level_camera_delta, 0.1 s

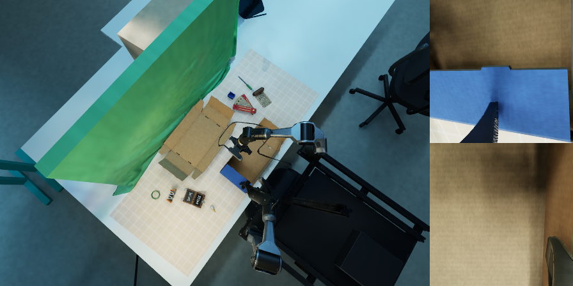R 137 1169 207, -13 98 -18, -78 2 63, 2. L 181 1155 -20, -33 91 25, 58 41 -70, 87. Camera 1218, 0 98 21, 100 0 0

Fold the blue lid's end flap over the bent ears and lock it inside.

R508508493499498496498 L504498509508487497492
